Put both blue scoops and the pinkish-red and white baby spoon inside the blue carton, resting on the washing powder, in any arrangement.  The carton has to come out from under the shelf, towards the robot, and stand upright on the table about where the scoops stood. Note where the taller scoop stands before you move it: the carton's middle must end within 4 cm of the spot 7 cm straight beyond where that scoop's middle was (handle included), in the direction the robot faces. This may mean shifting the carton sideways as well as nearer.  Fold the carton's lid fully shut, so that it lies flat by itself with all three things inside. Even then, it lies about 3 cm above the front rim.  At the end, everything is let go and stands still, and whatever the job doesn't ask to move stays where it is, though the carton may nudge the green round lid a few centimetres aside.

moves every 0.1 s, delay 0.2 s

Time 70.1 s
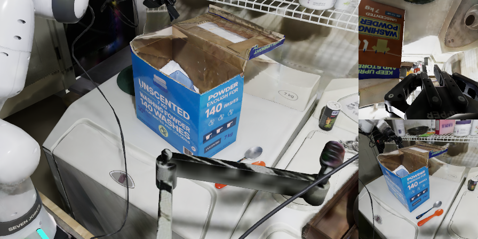C539 R500616515565561454556503583019e427561430

R534507493500502494500
R531499489502502496500
R530498486503501497500
R531499483502501497500
R524498485502501497500
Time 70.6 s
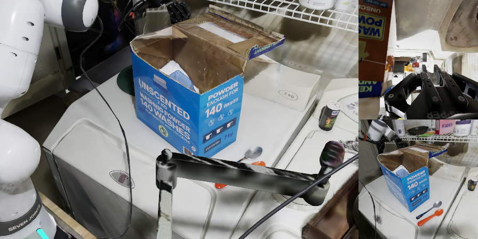C539 R511623513568555451557502582019e430566433

R516496488
R509494492
R505493494
R505493494
R505494494
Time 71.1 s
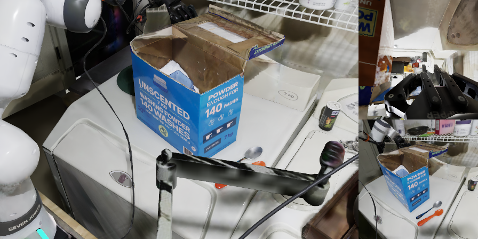C539 R516624511568555451557502582019e432566432

R505497495
R503499497
hold
hold
R499501502
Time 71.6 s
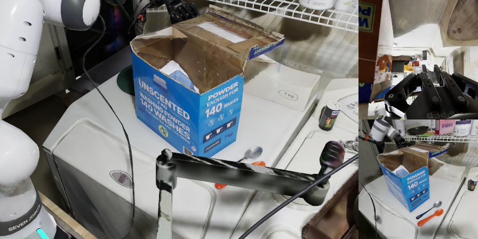C539 R517622509569554452558500582019e432564431

hold
hold
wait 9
R501491501
R502482501
R502473502
